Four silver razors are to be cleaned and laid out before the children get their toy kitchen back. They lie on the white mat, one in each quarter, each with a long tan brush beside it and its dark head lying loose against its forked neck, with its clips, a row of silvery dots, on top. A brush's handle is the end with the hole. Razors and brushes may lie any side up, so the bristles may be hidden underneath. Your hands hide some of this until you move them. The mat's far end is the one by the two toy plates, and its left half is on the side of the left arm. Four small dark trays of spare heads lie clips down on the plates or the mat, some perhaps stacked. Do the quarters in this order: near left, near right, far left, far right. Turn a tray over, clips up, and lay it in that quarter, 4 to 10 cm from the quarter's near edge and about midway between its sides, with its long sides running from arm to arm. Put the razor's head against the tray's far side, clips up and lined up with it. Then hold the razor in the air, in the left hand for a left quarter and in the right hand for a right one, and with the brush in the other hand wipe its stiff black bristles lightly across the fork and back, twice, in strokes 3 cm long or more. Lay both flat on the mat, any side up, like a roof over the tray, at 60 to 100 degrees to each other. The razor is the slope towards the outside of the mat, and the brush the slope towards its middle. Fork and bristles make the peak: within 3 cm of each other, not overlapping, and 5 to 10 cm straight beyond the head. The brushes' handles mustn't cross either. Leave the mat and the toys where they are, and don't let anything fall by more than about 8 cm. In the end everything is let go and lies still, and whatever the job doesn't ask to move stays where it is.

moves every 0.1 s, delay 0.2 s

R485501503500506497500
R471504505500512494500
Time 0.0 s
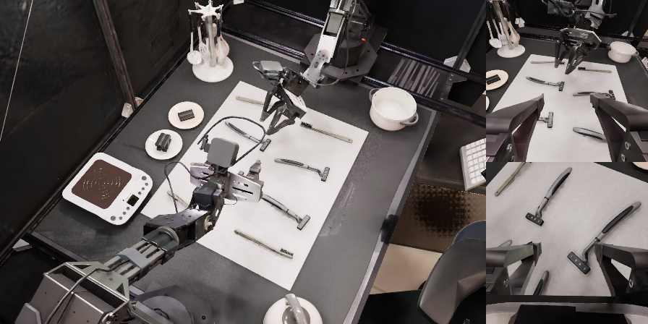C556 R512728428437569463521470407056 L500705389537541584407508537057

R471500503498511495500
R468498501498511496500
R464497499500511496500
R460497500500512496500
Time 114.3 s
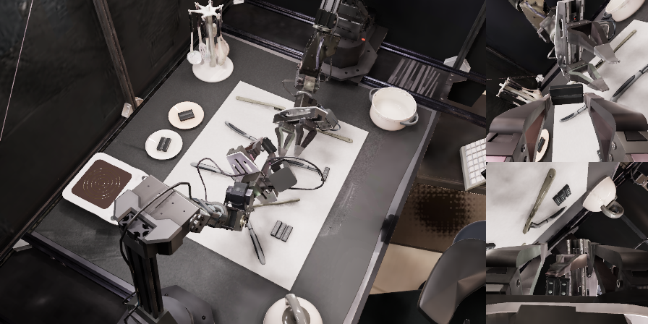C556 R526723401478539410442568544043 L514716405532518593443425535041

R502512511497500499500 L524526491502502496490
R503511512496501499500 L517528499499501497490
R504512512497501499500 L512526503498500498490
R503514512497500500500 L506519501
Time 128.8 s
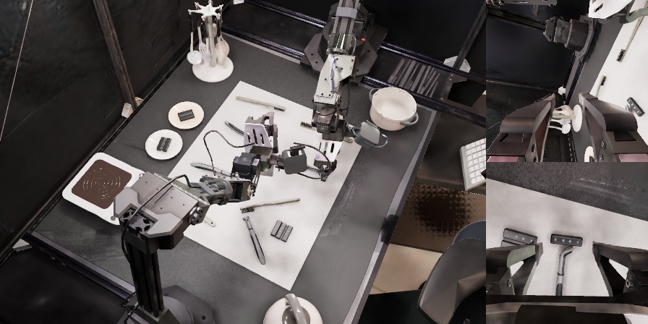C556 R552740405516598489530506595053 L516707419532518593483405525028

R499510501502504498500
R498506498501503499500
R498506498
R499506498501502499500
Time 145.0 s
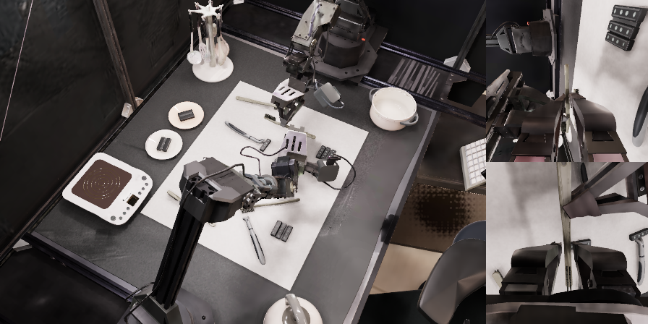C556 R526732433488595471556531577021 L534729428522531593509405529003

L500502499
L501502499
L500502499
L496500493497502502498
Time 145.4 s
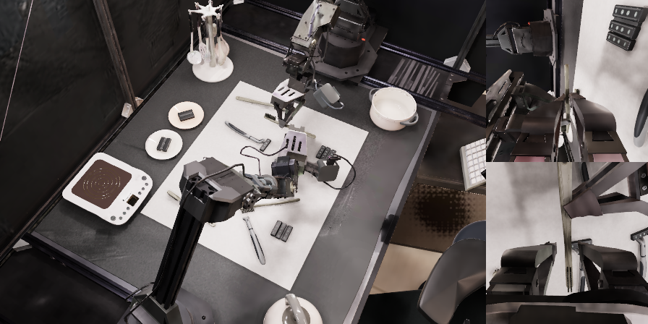C556 R526732433488595471556530577022 L534730428522531592509405530003

L492498487496504503498
R505490505498499501500 L481500482494507509498
R509481511497498502500 L470504483493509515498
R517482500502494501500 L463508483492509518498
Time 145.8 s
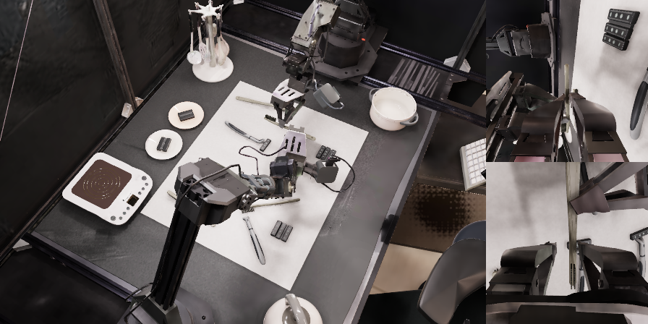C556 R525730432487594469556532576023 L533728425526535590514406532003

R523489486508489499500 L457510485492508519498
R517494483506491499500 L471507489495506512498
R512504478507492498500 L477507489496506511498
R510512473510493498500 L477507487496507513498
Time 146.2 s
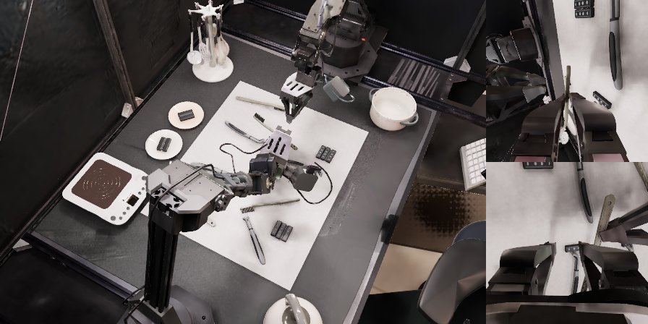C556 R532725430490596472548529583023 L521728421527546585534413537003

R511513472510492498500 L477507487496507513498
R510518473510493498500 L474506489496506511498
R507524474510494498500 L474507488496507512498
R507529474511495497500 L474509487495507513498
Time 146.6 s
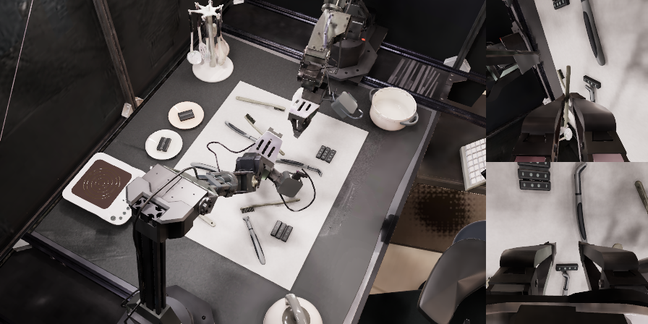C556 R535730421495598483542517589023 L514728417527552581548420536003

R505519482507496498500 L481509491496504509498
R503519487505498499500 L478509488496506511498
R500525489506499499500 L471509485495508515498
R500527492506499498500 L463508484494509518498
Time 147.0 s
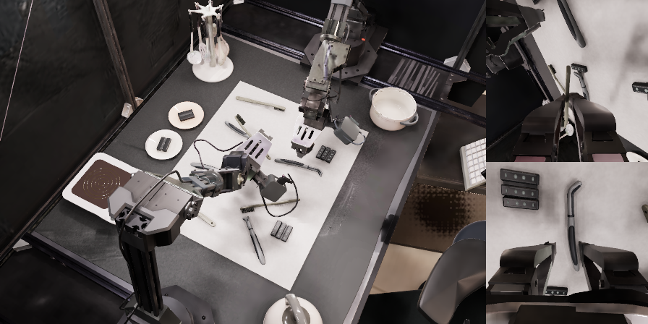C556 R536738414498600493539507592023 L508728414527557577560427533003

R500525495505499498500 L461509483494509518498
R500513498 L462509481493510518498
R500504499 L463510481493510518498
L475511486494507513498
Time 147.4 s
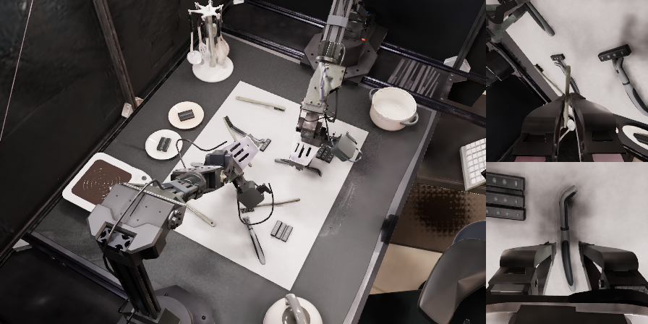C556 R536747412500600500539500592023 L495727410522566572577443528003

L478510488495506512498
L479509488495507512498
L477509487495506512498
L483511490495504509498
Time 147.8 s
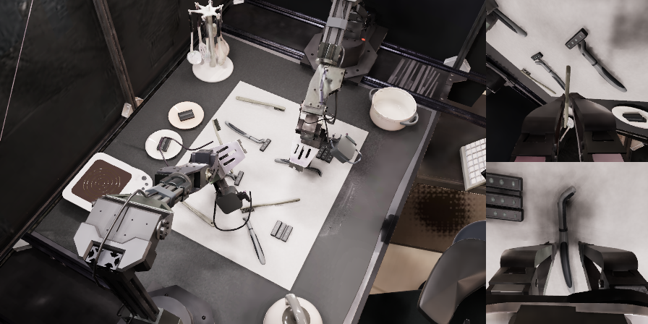C556 R536747411500600500539500592023 L487727407519571568587456522003

L487509491496504508498
L489506493498504507498
L488506493498504507498
L489507493497504506498
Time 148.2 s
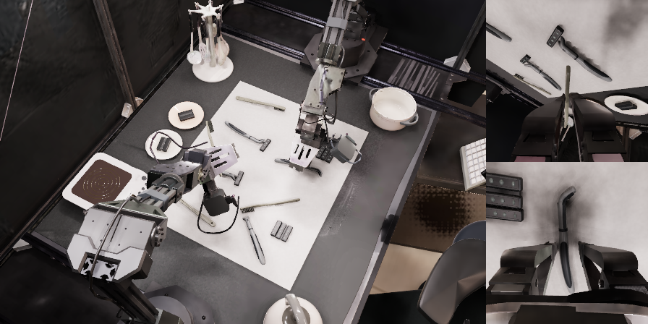C556 R536747411500600500538500592023 L482726405515573566592465518003

L489507494497504506498
R501501502 L492508494497502504498
L495512497497500502498
L498516498496500502498
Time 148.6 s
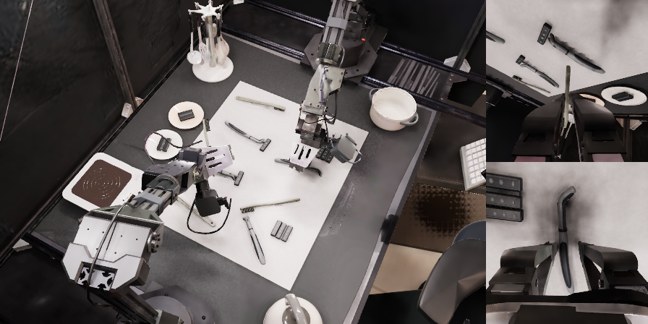C556 R536747411500600500538500592023 L479725404514574566594470514003

L499516497496500502498
L499514497496501502498
L500513497496501501498
L500512497496501501498
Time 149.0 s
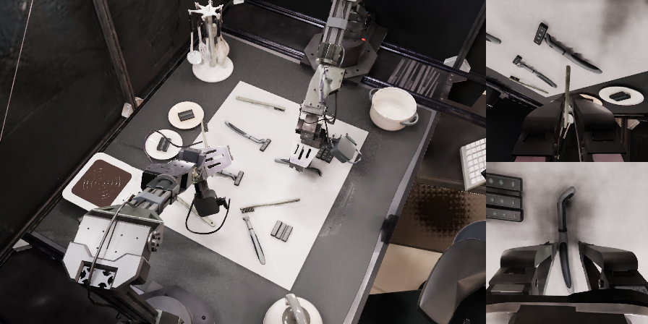C556 R536747411500600500538500592023 L479726404513574566594471515003

L499511499497500501498
L500511498497501501498
L499508499
L500504500
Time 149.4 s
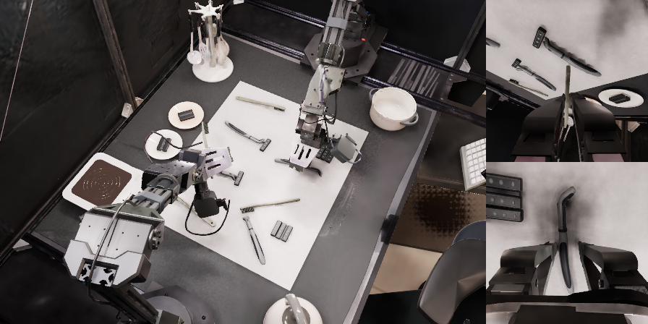C556 R536747411500600500538500592023 L479728404513576564595472515003

hold
hold
hold
hold
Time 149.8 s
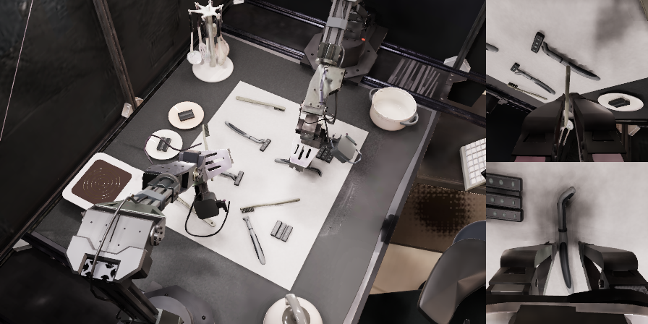C556 R536747411500600500538500592023 L479729403513576563595472515003

hold
R500500500500500500477
R500500500500500500477
R500500500500500500490
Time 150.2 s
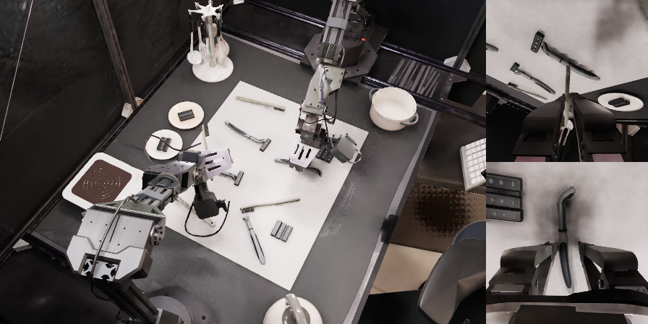C556 R536747411500600500538500592011 L479729404513576563595472515003

R500500500500500500490
R500500500500500500490
R499490498497500502490 L507503496500506506498
R498479496494499503490 L513506492499511511498
R495469493487499506490 L523509488500517516498
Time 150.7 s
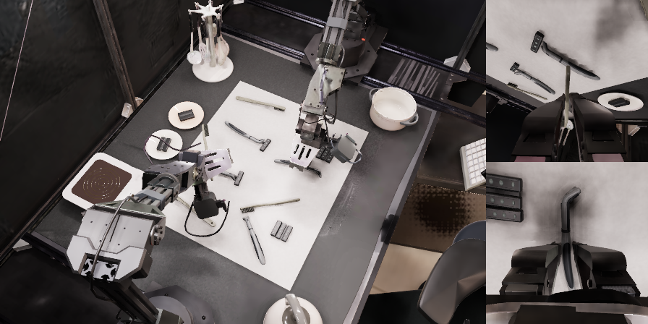C556 R536747412500600499538501592010 L478729404512577563595473514003

R492462489480500509490 L529511485500519518498
R491462492477501511490 L531512484502520519498
R491464495477502512490 L529513483504520520498
R492466498478502512490 L528513483504517515498
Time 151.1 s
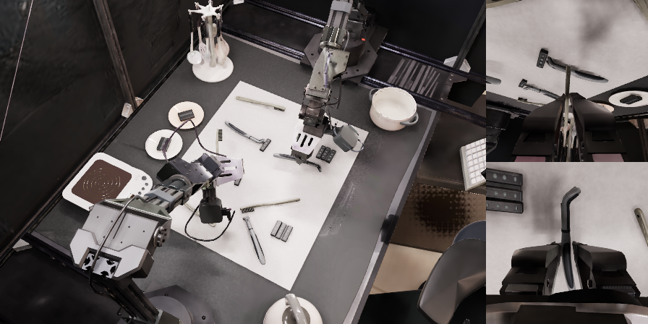C556 R534738411491598482537520591010 L487732400509578562600490498003

R494467498478501512490 L527514483504514510498
R496468501479500512490 L523510489502507503498
R496468503479501512490 L521505496500502498498
R498474506481506507490 L512503498
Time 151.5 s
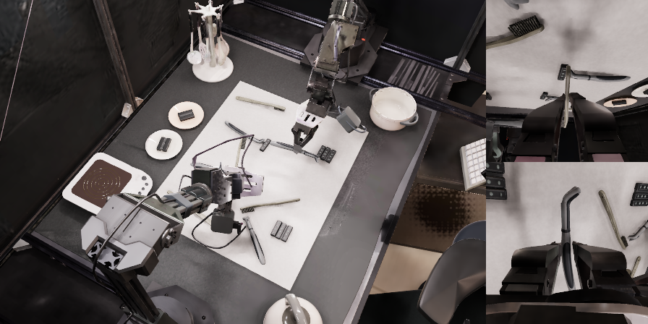C556 R532728412477588459534546582010 L497735397509575565599501484003

R500479506482509503490 L507500500
R500488502486513496490 L504499499
R501494497489514491490 L504500498
R501498495486526481490 L504500498
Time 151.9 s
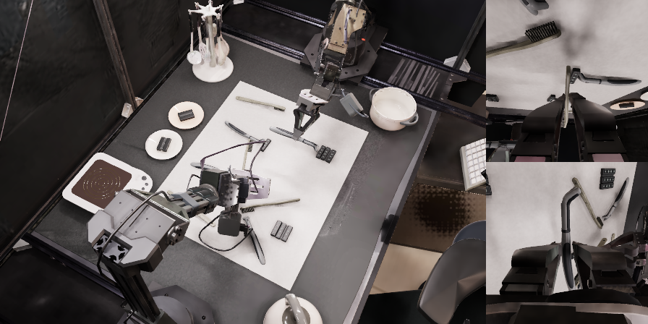C556 R531721415468578446542563565010 L499736397510576564599499485003

R500497495482537472490 L504500498
R500497495480542468490 L503500498
R500497496480544467490
R498496496480544467490
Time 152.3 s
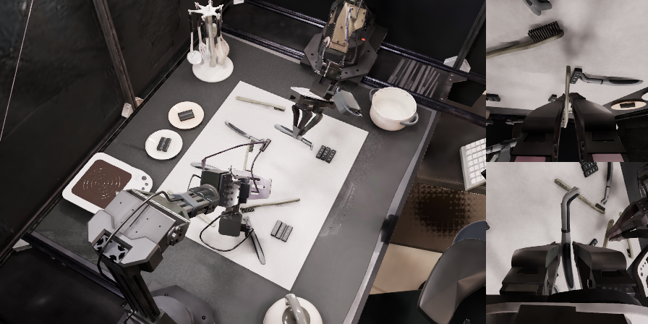C556 R532722415468577445580553527010 L500736396511576564599499484003

R498496495479544467490
R497494494479545467490
R496495495479545468490
R495495495479545468490
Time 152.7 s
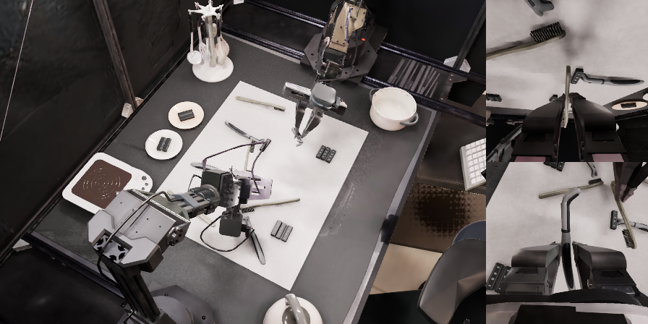C556 R533722414469577445593513465010 L500736396511576564599499484003

R495494495479544468490
R495495495479544468490
R495495497480544467490
R494496494483523482490
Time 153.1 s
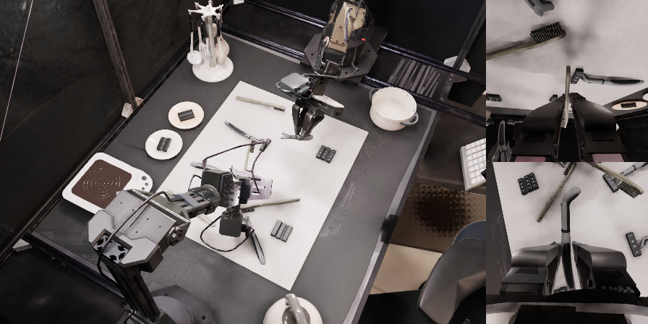C556 R533721414468577445552465422010 L500736396511576564599499484003

R492496493485504498490
R491500495485496501490
R493505499485496498490
R491509504486500491490
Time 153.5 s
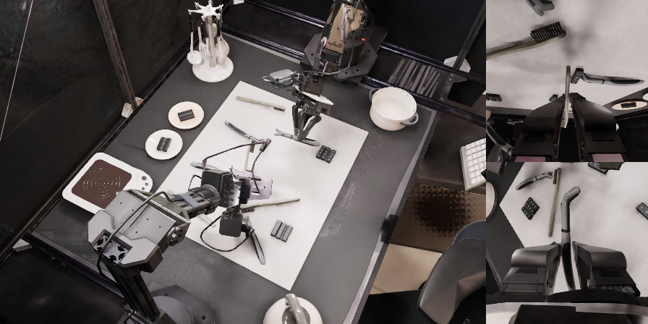C556 R532722412469571436530444423010 L500735396511576564599499484003

R492515506487502486490
R493517507490501485490
R493515506493501486490
R494512505495501488490
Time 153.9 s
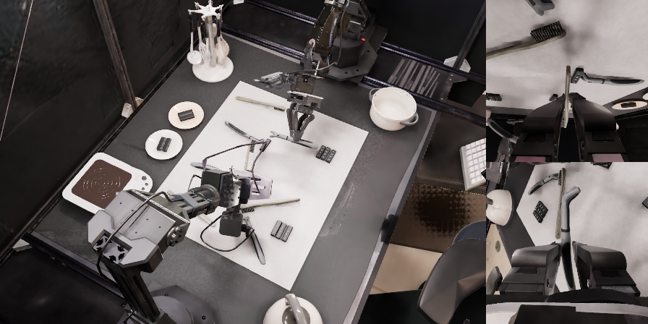C556 R529726414476563426517428433010 L500735396511576564599499484003

R496507503497500493490
R495505501499501496490
R493503500499502497490
R490503501499504497490
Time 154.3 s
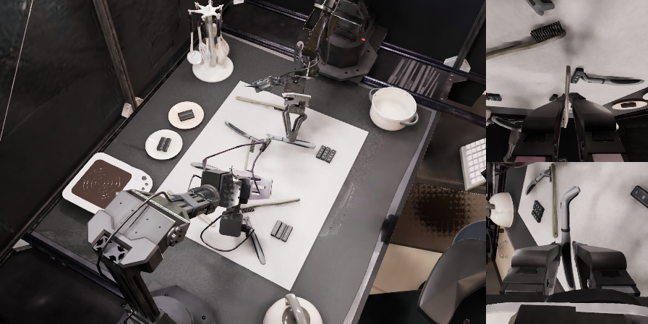C556 R528728416482562424508423436010 L500735396511576564599499484003

R488502501499505497490
R488502500499505496490
R491501499499503497490
R492499498
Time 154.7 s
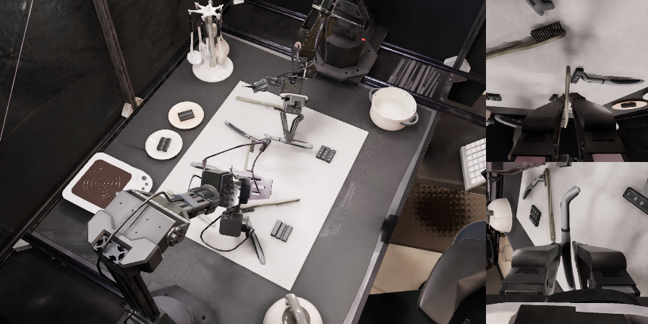C556 R526730417481563424501423436010 L500735396511576564599499484003

R494497496
R495497496
R494496495
R494496496
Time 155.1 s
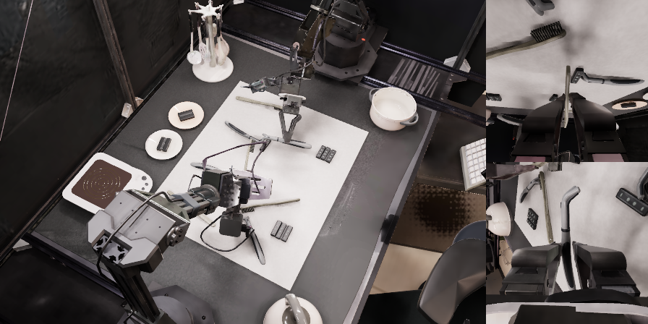C556 R526730418481563425499423436010 L500735396511576564599499484003

R496497496
R498498498
R498499498
hold
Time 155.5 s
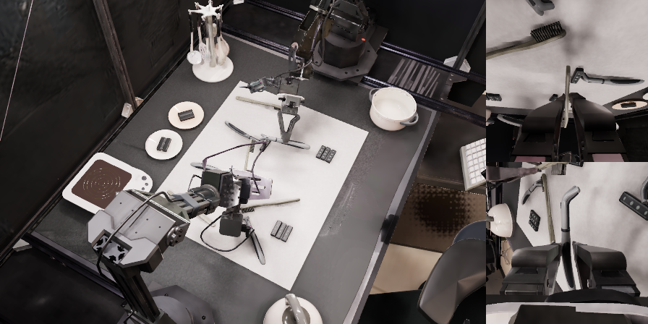C556 R524730417481562424499423437010 L500735396511576564599499484003

hold
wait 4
L501499505
L502499510501499500498
L505498510502500499498
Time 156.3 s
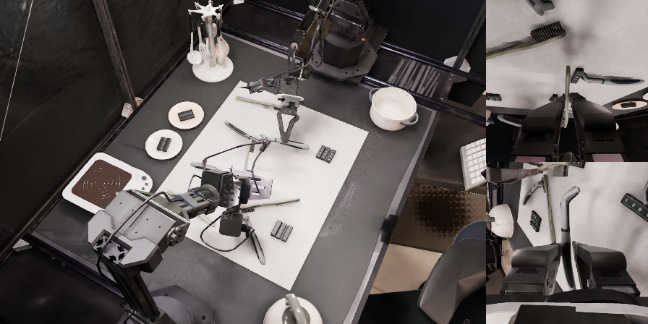C556 R524730416481562424499423437010 L500735396511576564599499484003

L509497509
L511497506501502500498
L513497504501503500498
L511496509501501499498
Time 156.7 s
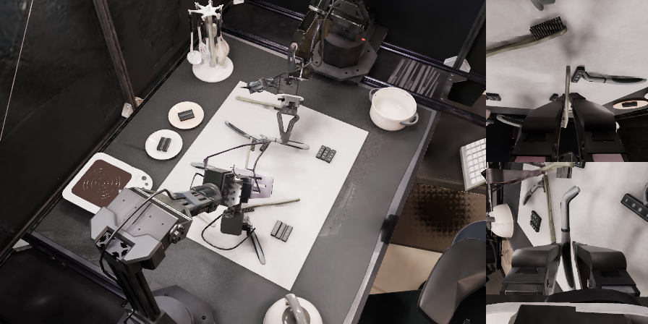C556 R524730416481562424499423437010 L501736398511576565599499484003

L509495514502500499498
L509494519503500498498
L509493521503499498498
L508492523503499498498
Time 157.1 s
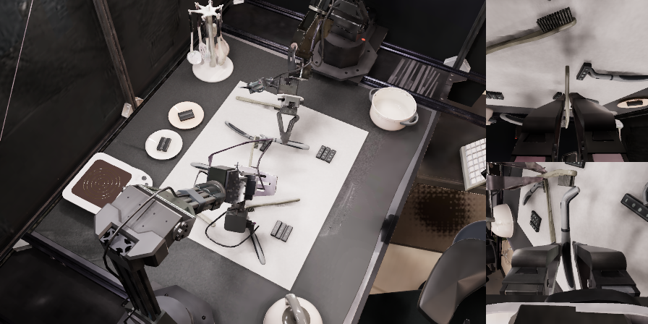C556 R524730416481562424499423437010 L504735400512575565599499483003

L508492524503499498498
L498491520503497498498
L488492515502496498498
L488494505501497499498
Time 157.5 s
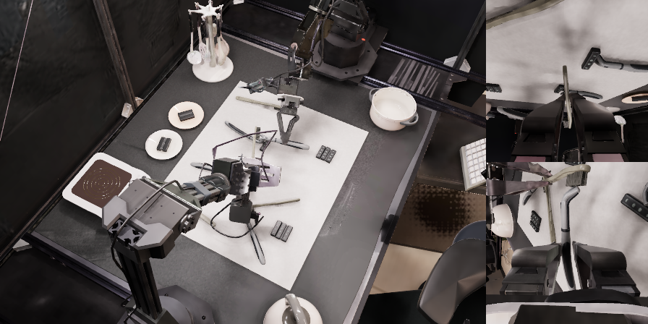C556 R524730416481562424499423437010 L505733406512573567599498484003

L492496497
L501499496500501500498
L508501498
L512500499500503500498
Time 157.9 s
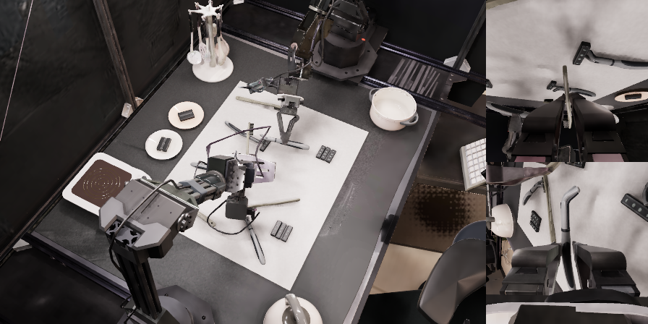C556 R524730416481562424499423437010 L502733406510573568599498487003

L515500499500504500498
L509499495
L503498491
L499499487500502500498
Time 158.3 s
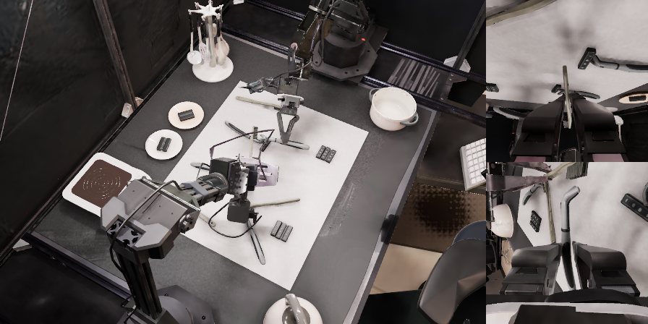C556 R524730416481562424499423437010 L505734404512574567599498484003

L497500484499502501498
L496502483
L496502483498501501498
L490502488499500501498
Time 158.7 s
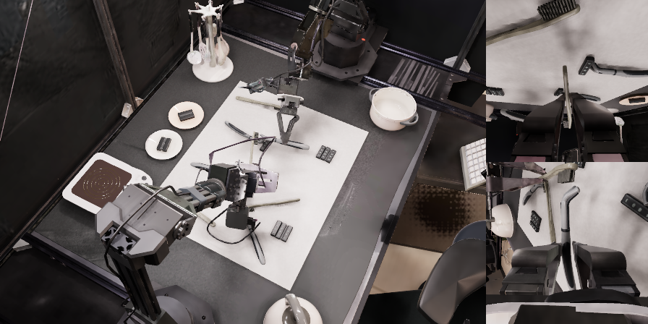C556 R524730416481562424499423437010 L504734399513574566598499483003

L484500495499497500498
L489499505500496500498
L496500513500497500498
L504499512501499499498
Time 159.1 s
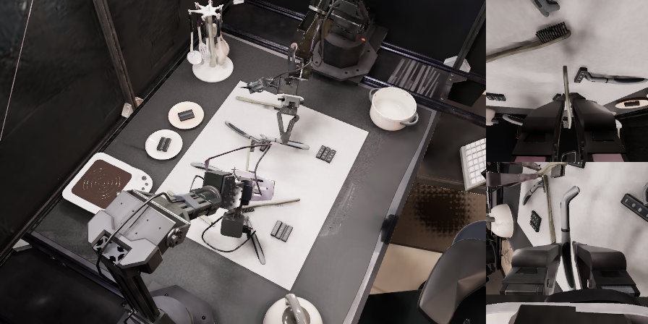C556 R524730416481562424499423437010 L500735396511576565599499484003

L508498509501501499498
L511497505
L513497503501503499498
L512496508502502499498
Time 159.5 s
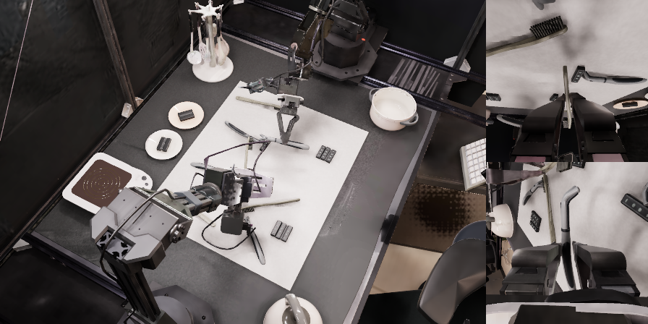C556 R524730416481562424499423437010 L501736398511576565599499484003

L509495514
L509494519503499499498
L508494521503498498498
L508492523503499498498
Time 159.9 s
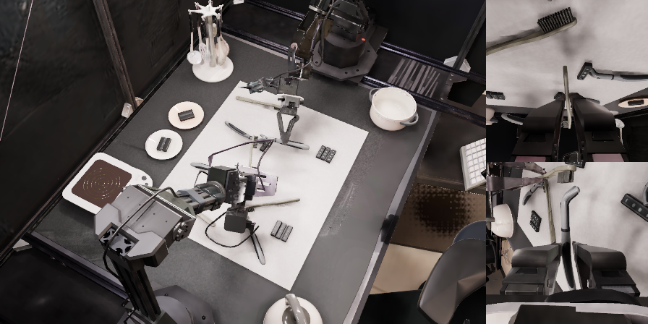C556 R524730416481562424499423437010 L504735400512575565598499482003

L507492524503499498498
L497491520503497498498
L488491515502495498498
L487495506501496499498
